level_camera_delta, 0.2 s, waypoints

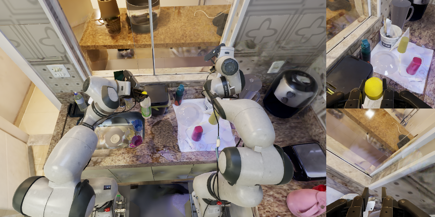R 328 762 812, 16 64 75, 78 -55 30, 27. L -113 824 630, 63 69 37, 53 -2 -85, 30. Camera 1456, -1 84 54, 100 1 0

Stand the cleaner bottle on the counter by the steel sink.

R509488535502497489499 L512535488504503499470
